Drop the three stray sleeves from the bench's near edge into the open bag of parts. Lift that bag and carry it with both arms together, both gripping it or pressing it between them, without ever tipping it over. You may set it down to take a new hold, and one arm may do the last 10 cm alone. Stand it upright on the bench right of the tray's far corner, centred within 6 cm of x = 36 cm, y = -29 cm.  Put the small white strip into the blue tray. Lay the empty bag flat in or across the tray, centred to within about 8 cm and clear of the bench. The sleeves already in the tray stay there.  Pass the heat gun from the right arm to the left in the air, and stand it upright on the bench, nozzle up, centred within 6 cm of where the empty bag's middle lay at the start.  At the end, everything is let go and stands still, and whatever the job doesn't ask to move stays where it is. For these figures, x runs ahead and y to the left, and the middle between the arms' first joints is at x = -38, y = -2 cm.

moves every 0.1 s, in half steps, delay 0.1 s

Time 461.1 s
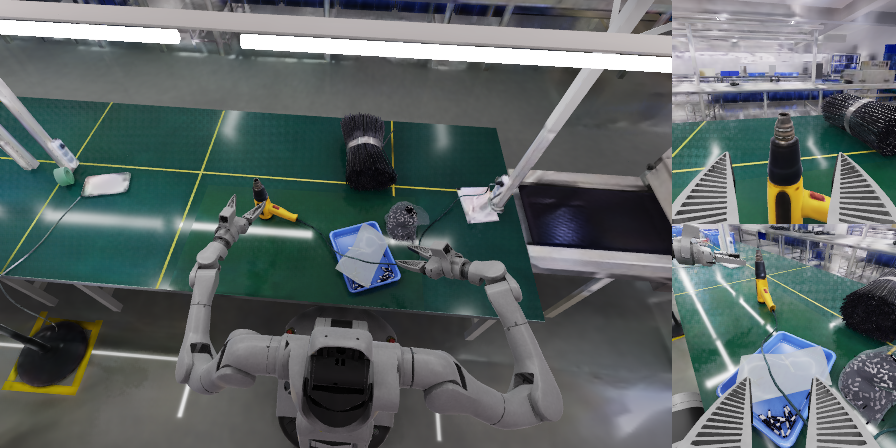C557 R564789404437558552564500577069e621756279 L415790469524521595597500475117e393767301

hold
hold
hold
hold
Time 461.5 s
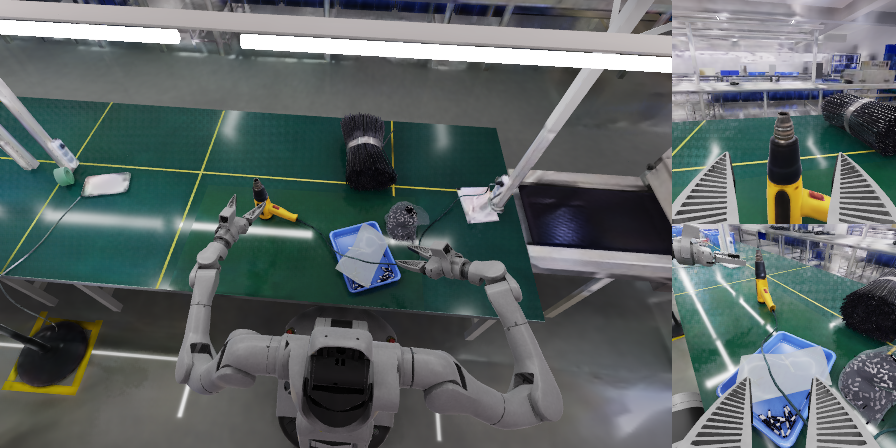C557 R564789404437558552564500577069e621756279 L415790468524521595597500475117e393767301

hold
hold
hold
hold
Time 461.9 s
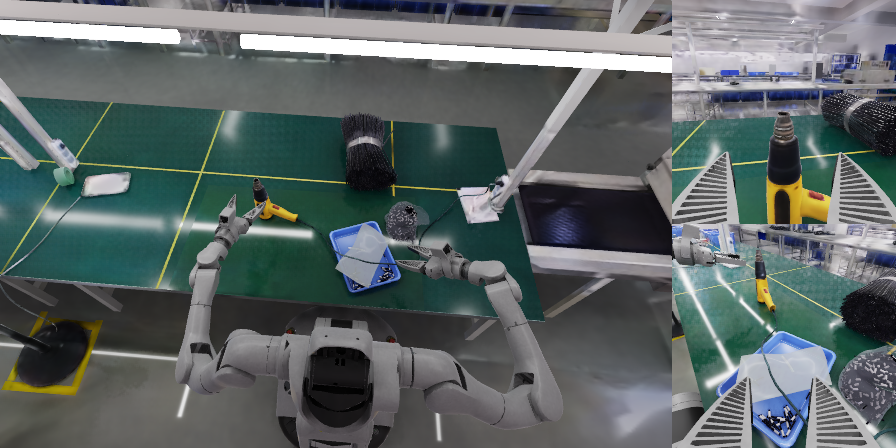C557 R564789404437558552564500577069e621756279 L415790468524521595597500475117e393767301

hold
hold
hold
hold
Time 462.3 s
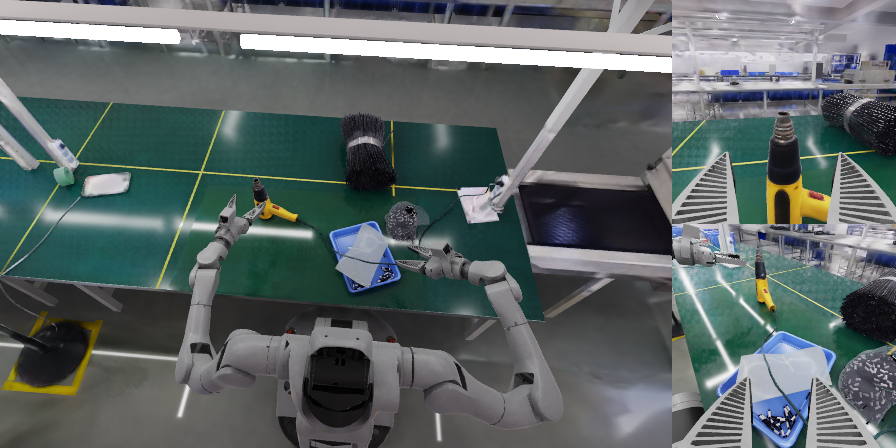C557 R564789404437558552564500577069e621756279 L415790468524521595597500475117e393767301

hold
